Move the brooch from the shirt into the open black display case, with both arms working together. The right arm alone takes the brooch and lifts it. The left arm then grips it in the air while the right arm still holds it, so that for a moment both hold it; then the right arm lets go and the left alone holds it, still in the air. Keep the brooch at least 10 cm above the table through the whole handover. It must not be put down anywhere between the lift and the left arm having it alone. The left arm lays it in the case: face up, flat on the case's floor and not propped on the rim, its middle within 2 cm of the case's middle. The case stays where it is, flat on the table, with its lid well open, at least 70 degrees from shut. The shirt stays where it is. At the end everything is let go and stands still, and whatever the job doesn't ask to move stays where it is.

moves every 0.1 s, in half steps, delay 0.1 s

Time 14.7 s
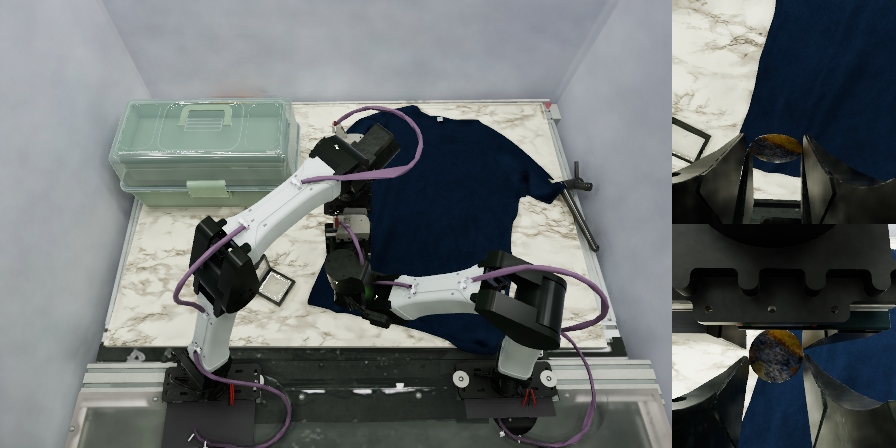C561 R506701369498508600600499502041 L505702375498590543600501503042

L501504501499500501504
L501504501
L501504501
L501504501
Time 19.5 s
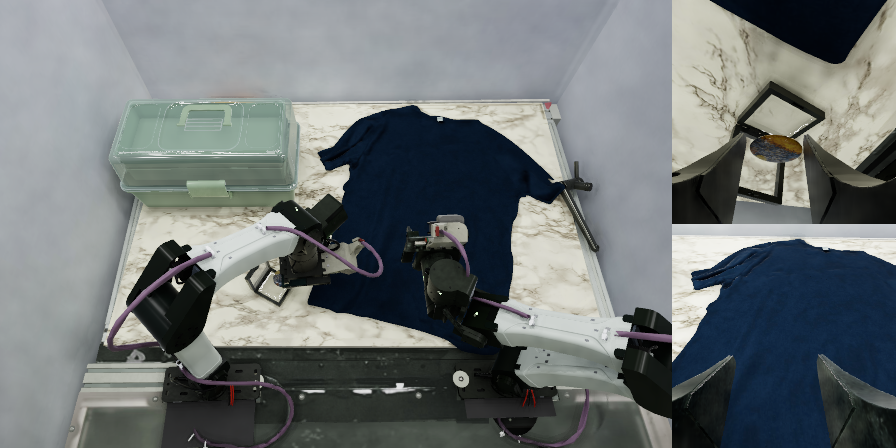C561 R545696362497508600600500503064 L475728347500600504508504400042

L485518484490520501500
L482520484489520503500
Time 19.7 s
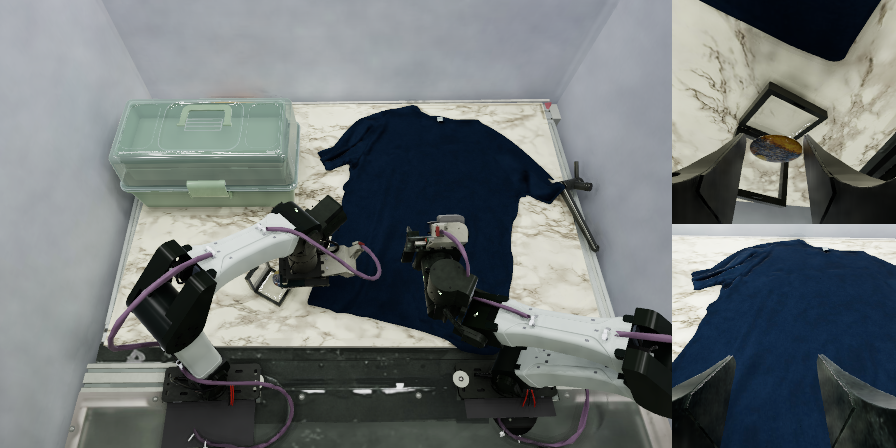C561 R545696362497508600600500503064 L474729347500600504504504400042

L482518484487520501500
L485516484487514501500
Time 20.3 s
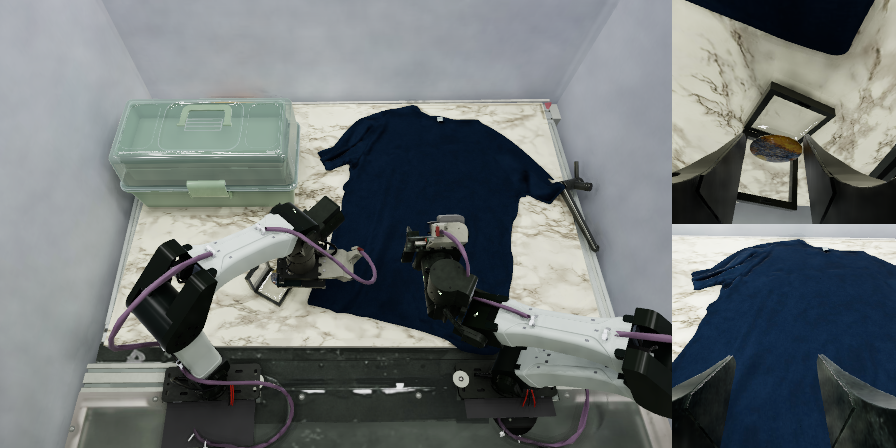C561 R545696362497508600600500503064 L473729347500600504497504400042

L490512479490504501500
L492510483491502503500
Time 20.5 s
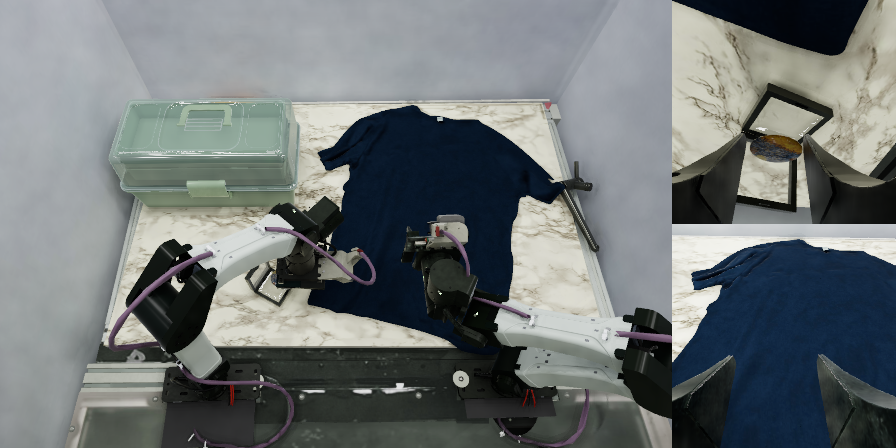C561 R545696362497508600600500503064 L473730346500600501496501400042

L493506487494500503500
L497500494
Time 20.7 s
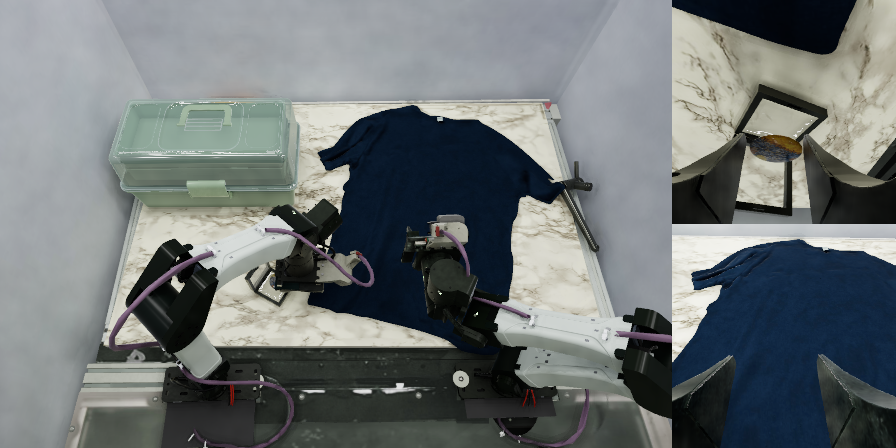C561 R545696362497508600600500503064 L472731345500600500496500400042

hold
hold
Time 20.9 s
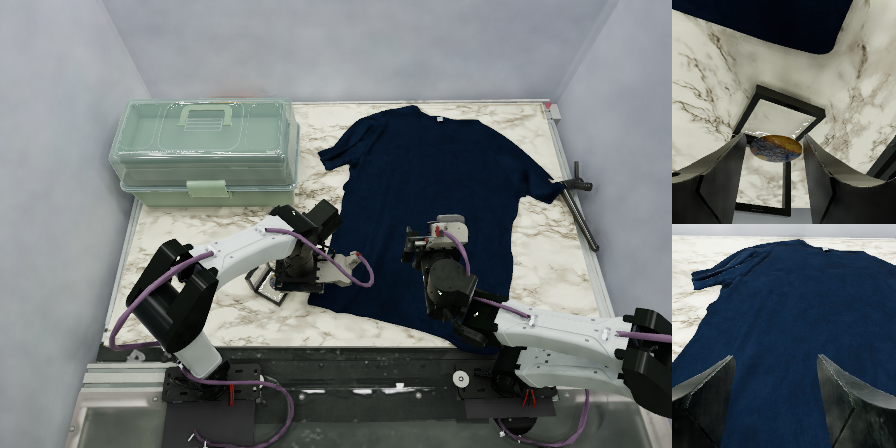C561 R545696362497508600600500503064 L472731345500600499496499400042

L491502503
L484506504
L482514504
L486520503
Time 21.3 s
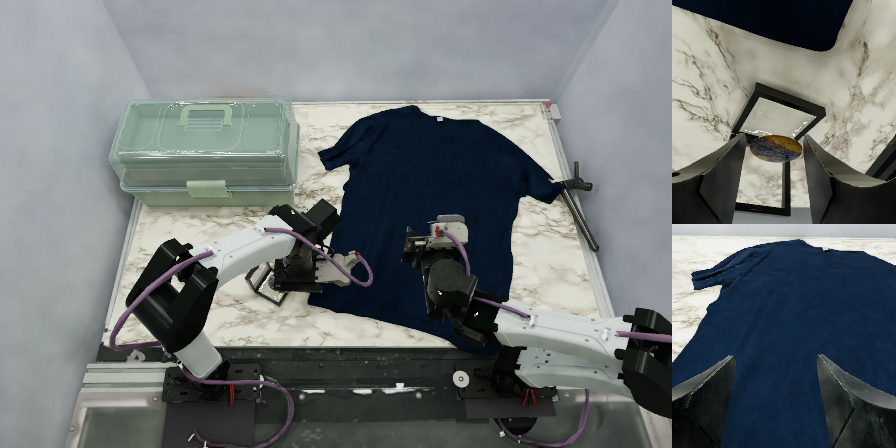C561 R545696362497508600600500503064 L470732344498600497497497400042

L493516504
L503514509504502496500
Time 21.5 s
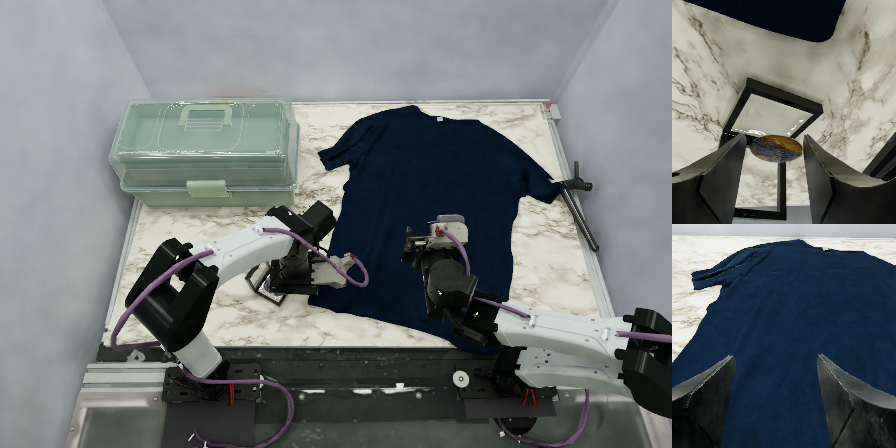C561 R545696362497508600600500503064 L469733344497600497497497400042

L506516511504502496500
L506518509504502496500
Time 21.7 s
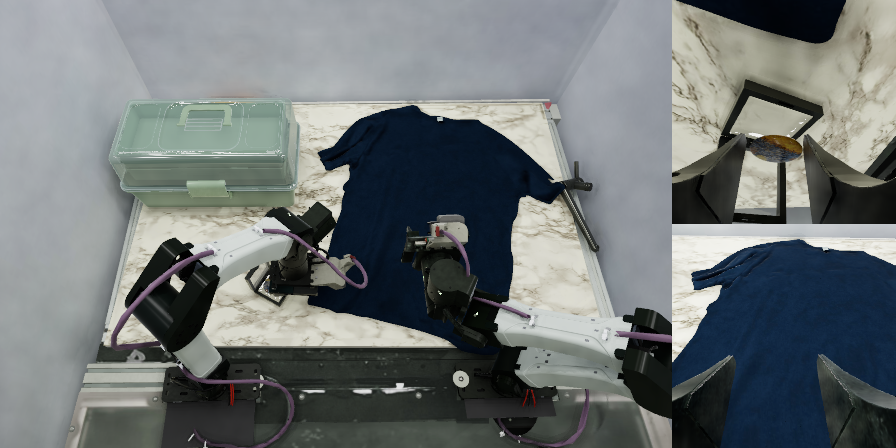C561 R545696362497508600600500503064 L469734344498600497497497400042

L506518509
L506514509
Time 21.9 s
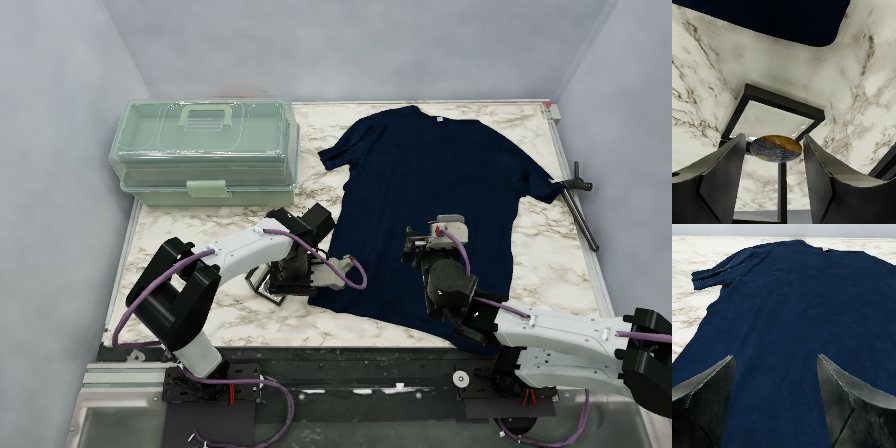C561 R545696362497508600600500503064 L469735344498600497497497400042

L507512510
L507510510
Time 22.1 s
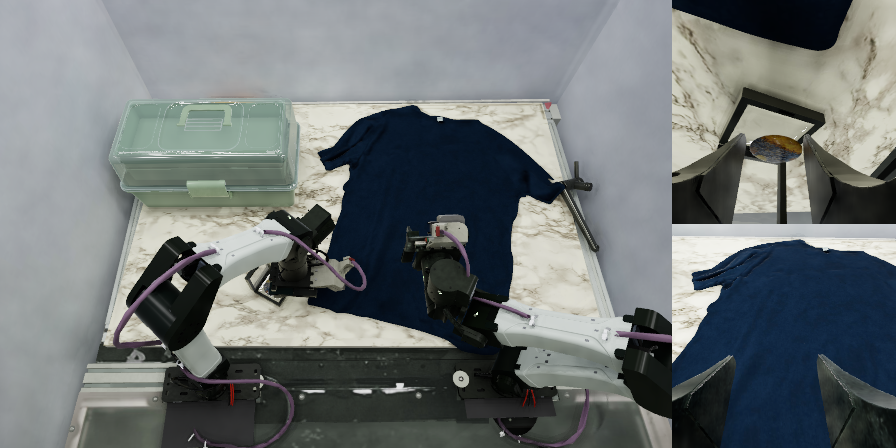C561 R545696362497508600600500503064 L469736344498600497496497400042

L506510509
L506508509
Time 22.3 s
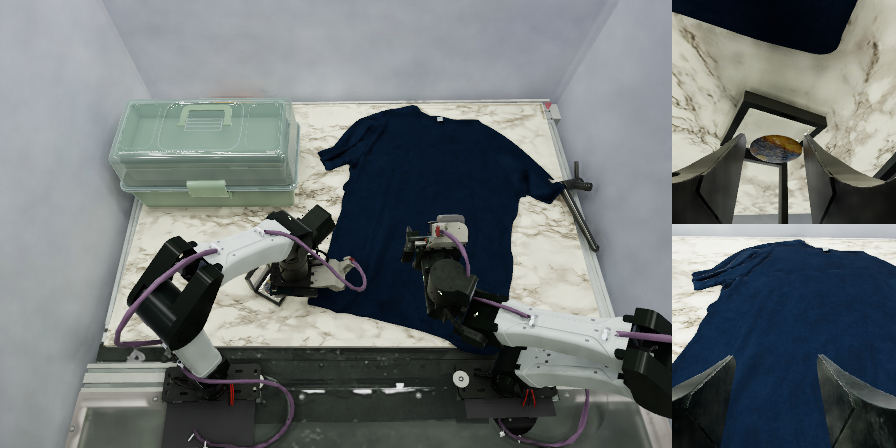C561 R545696362497508600600500503064 L469737344498600497496497400042

L504504507
L504504507
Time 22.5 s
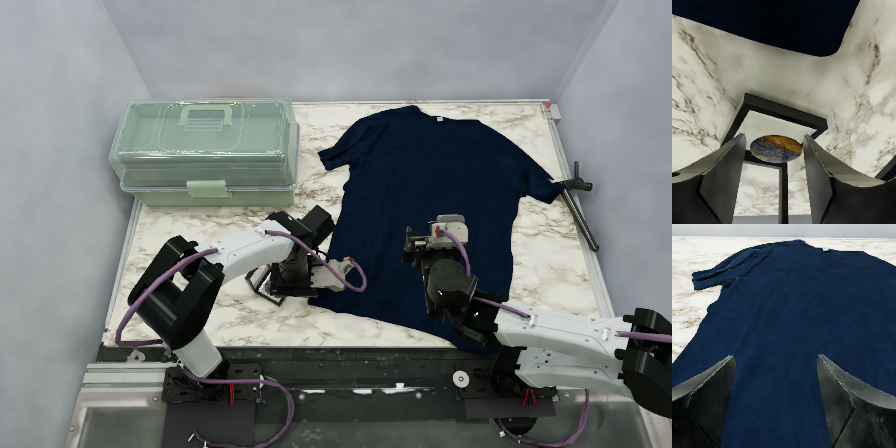C561 R545696362497508600600500503064 L469737344498600497496497400042

L504502507
L504502507
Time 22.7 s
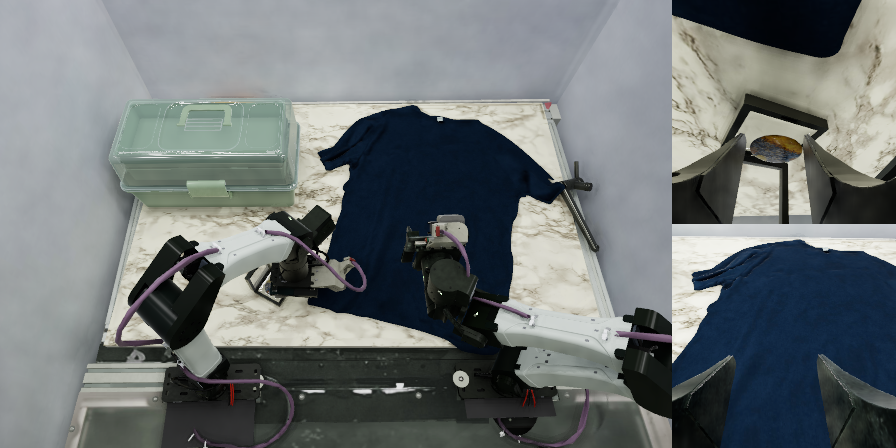C561 R545696362497508600600500503064 L469737344499600498496498400042

L503502506
L503502503
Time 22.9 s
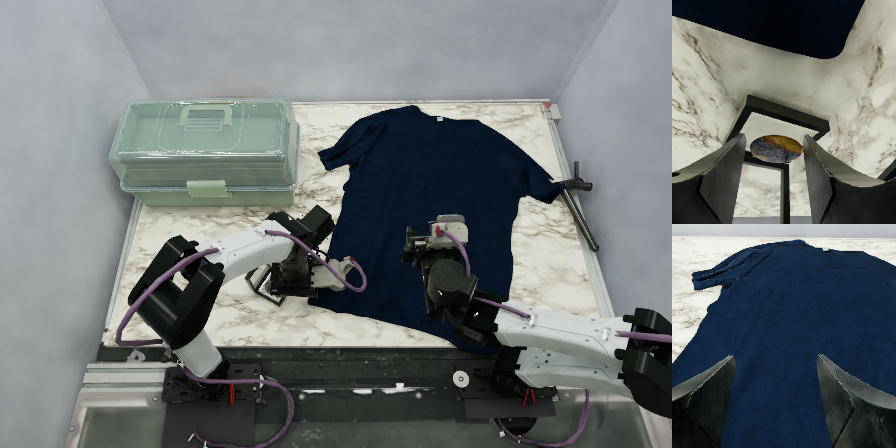C561 R545696362497508600600500503064 L469737345499600498496498400042

hold
hold
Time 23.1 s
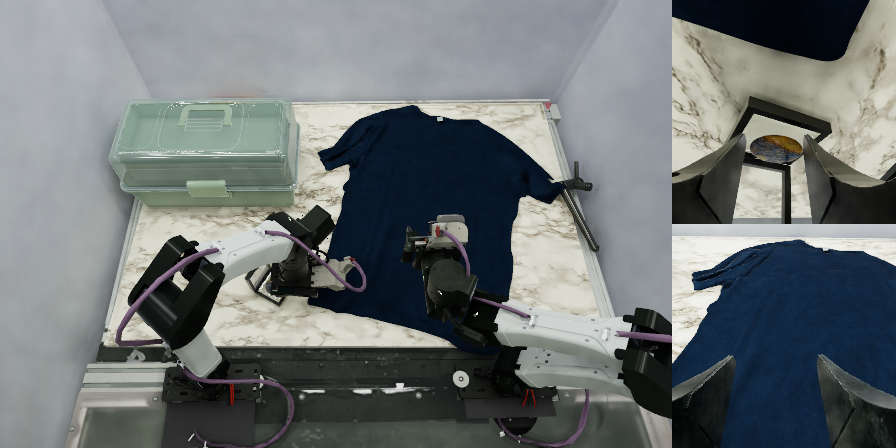C561 R545696362497508600600500503064 L469737345499600499496499400042

hold
hold
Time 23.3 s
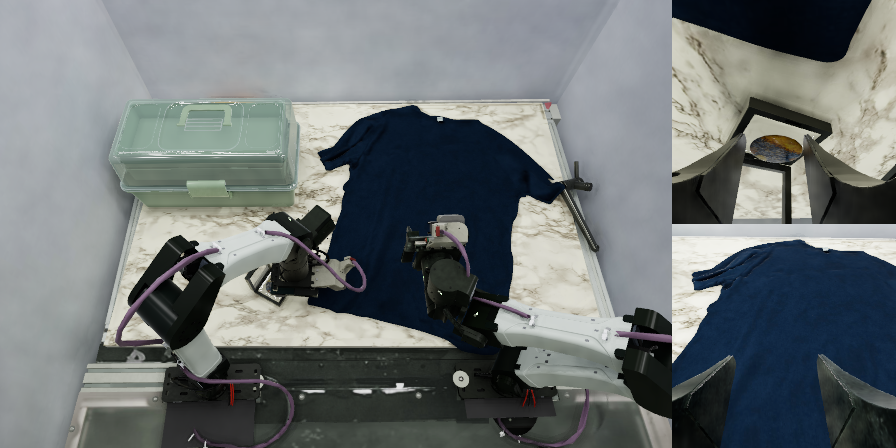C561 R545696362497508600600500503064 L469737345499600499496499400042

hold
L500496500500500500514
L500496500500500500510
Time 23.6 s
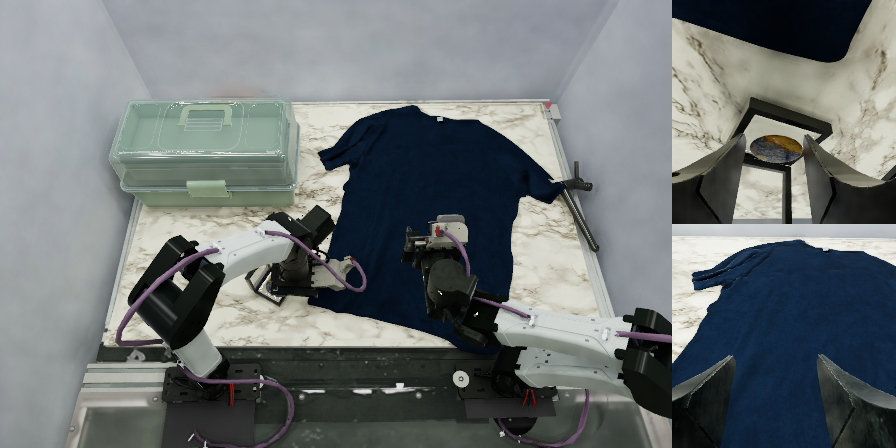C561 R545696362497508600600500503064 L469737345499600499496499400048

L500494500500500500508
L500494500
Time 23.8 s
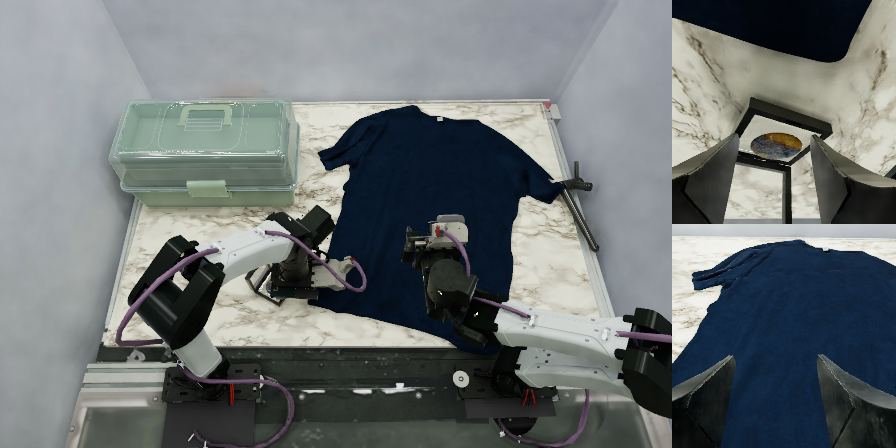C561 R545696362497508600600500503064 L469737345499600499496499400052

L501468499
L504440499
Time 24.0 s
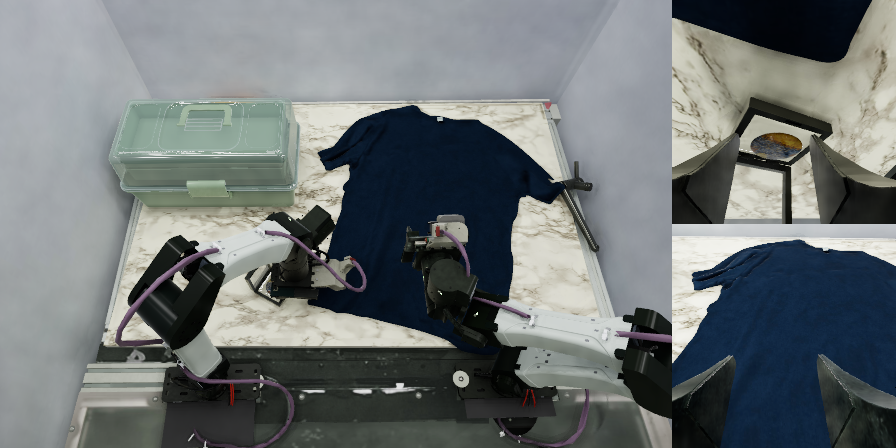C561 R545696362497508600600500503064 L469737345499600499496499400052

L516402496
L528370492
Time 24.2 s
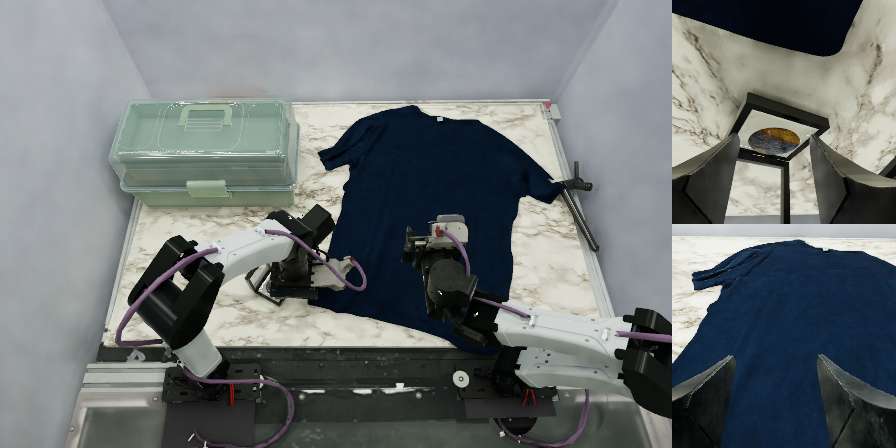C561 R545696362497508600600500503064 L470734345499600498496498400052

L533372482
L529388469
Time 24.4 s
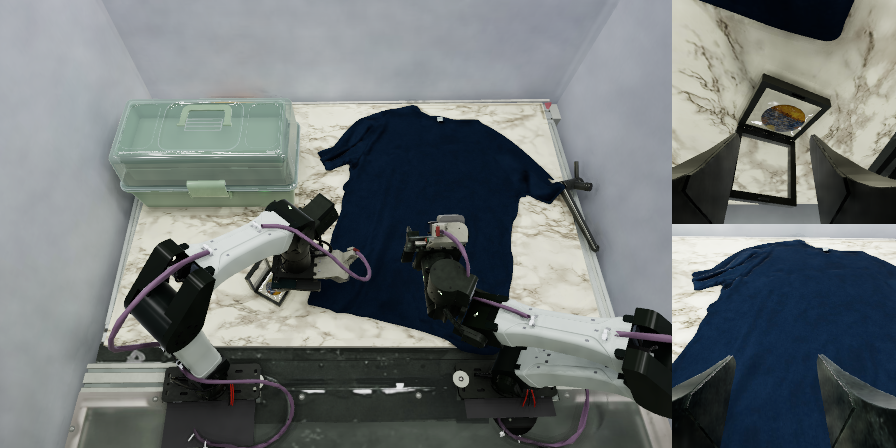C561 R545696362497508600600500503064 L473724347501600501495501400052

L510430465496496504500
L497460472494494506500
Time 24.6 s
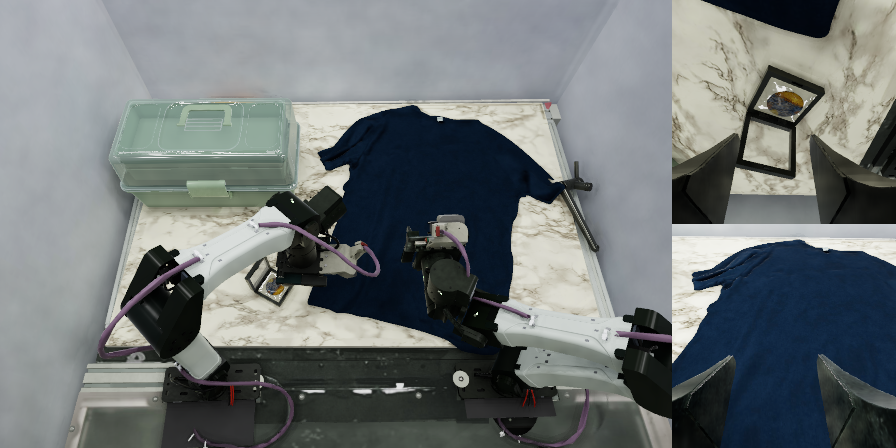C561 R545696362497508600600500503064 L476718345501600501494501400052

L492478480496494504500
L496482490
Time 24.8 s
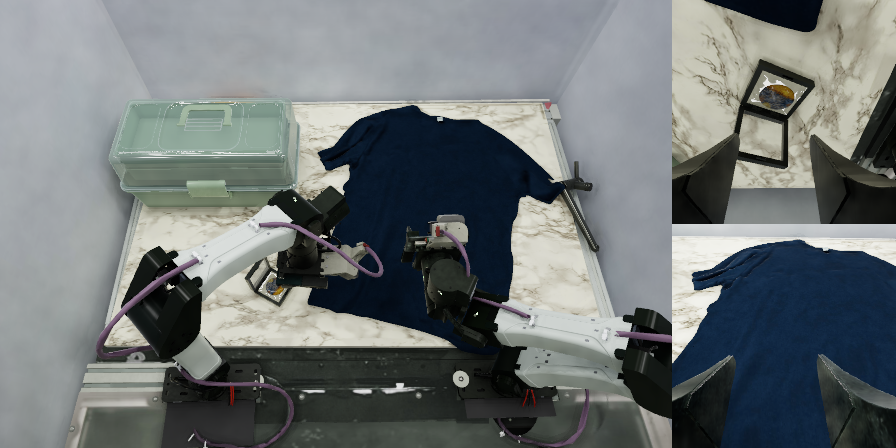C561 R545696362497508600600500503064 L475717343499600498495498400052

L500482494
L503484497
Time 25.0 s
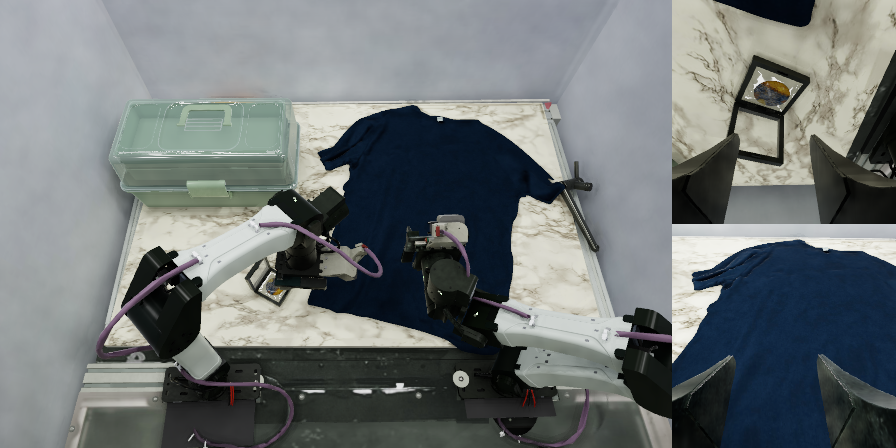C561 R545696362497508600600500503064 L474717343498600498495498400052

L504484499
L506488500
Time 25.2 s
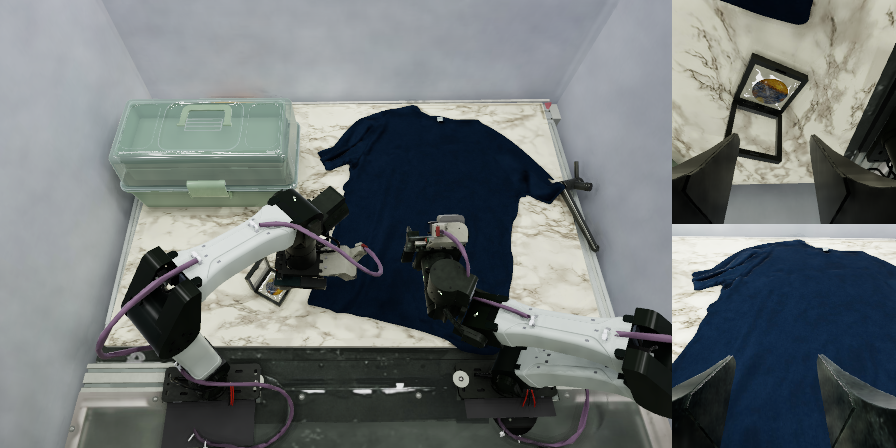C561 R545696362497508600600500503064 L474716343498600498496498400052

L503490500
L503494500
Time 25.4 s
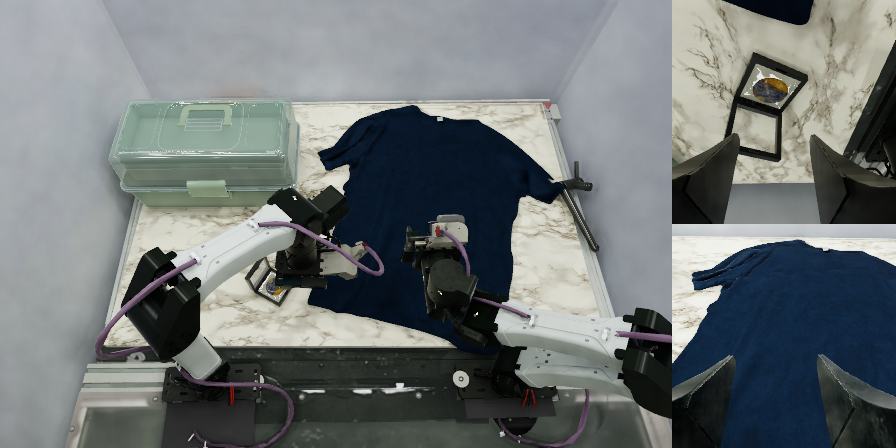C561 R545696362497508600600500503064 L475715343499600499497499400052

hold
hold
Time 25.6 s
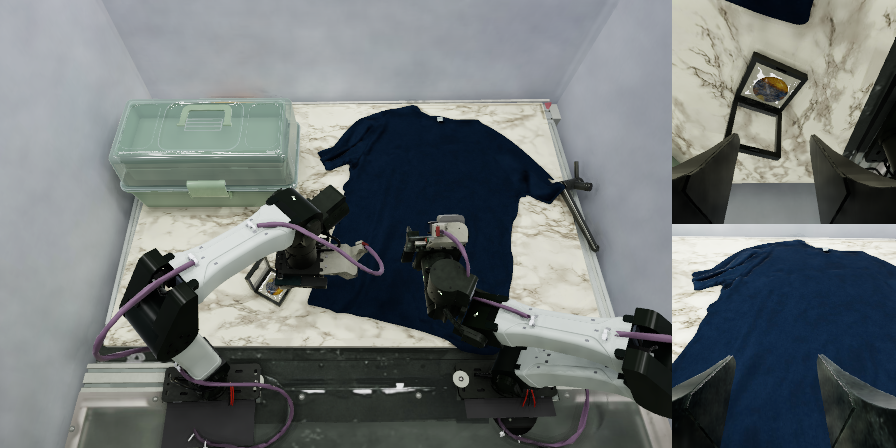C561 R545696362497508600600500503064 L475715343499600499497499400052

hold
hold
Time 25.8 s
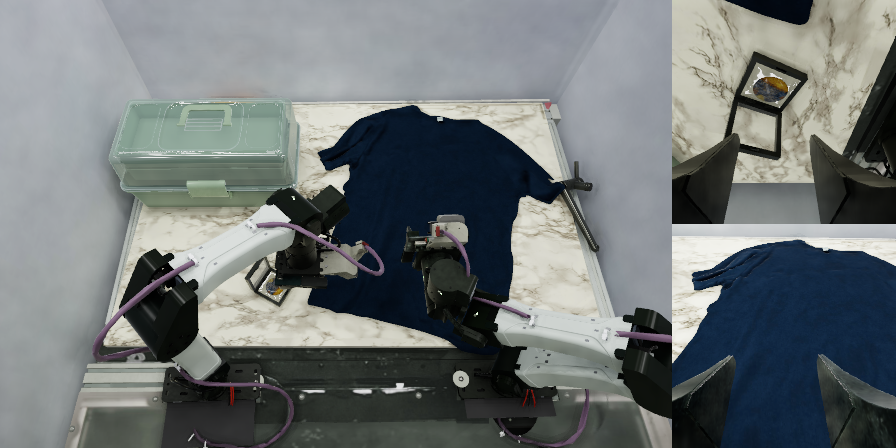C561 R545696362497508600600500503064 L475715343499600499497499400052

hold
hold
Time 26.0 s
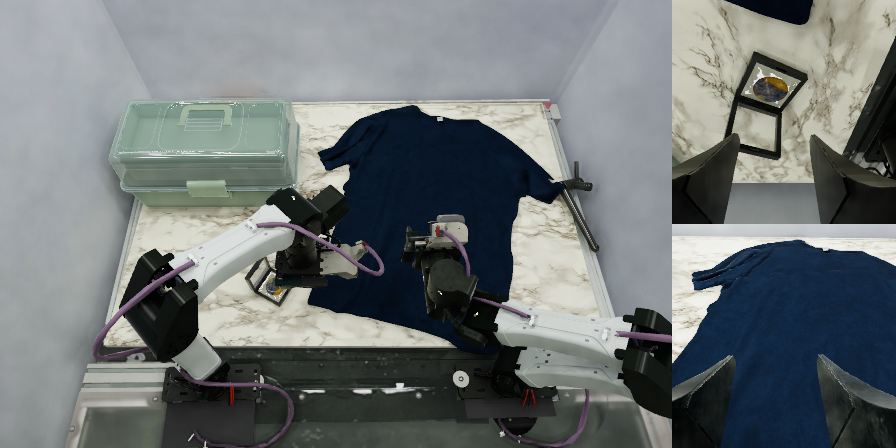C561 R545696362497508600600500503064 L475715342499600499497499400052

hold
hold
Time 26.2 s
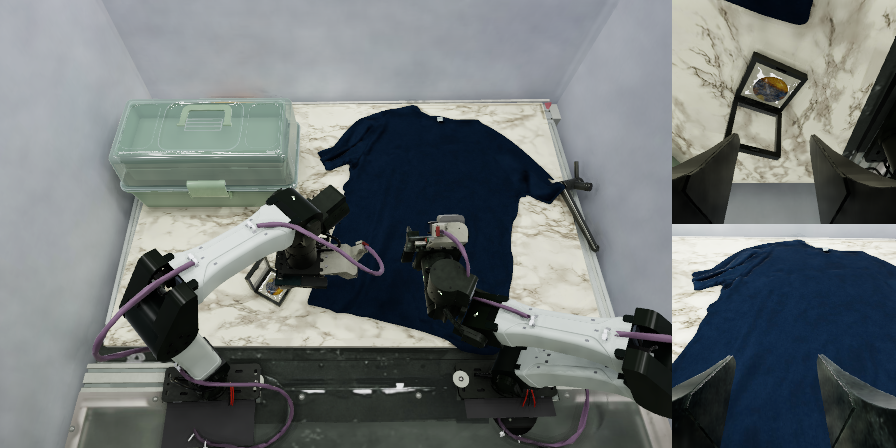C561 R545696362497508600600500503064 L475715342499600499497499400052

hold
hold
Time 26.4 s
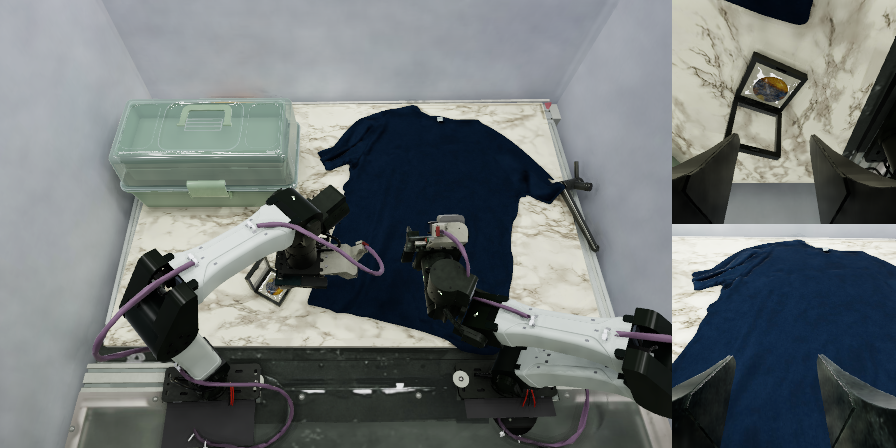C561 R545696362497508600600500503064 L475715342499600499497499400052

hold
hold
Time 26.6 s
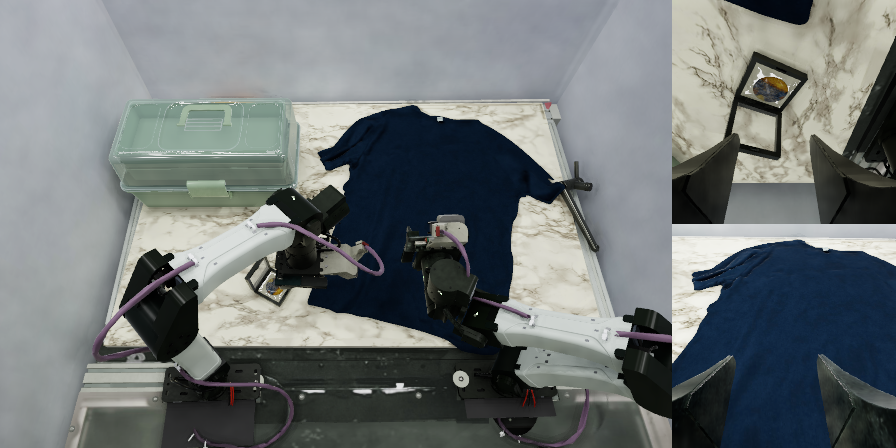C561 R545696362497508600600500503064 L475715342499600499497499400052

hold
hold
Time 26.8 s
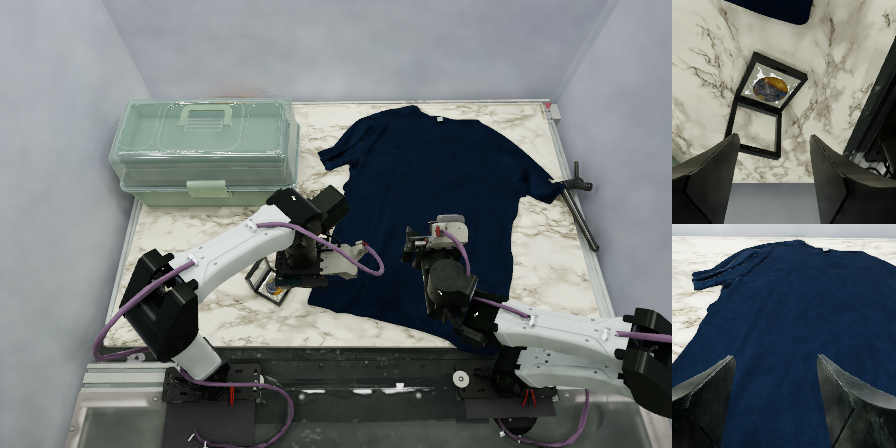C561 R545696362497508600600500503064 L475715342499600499497499400052

done
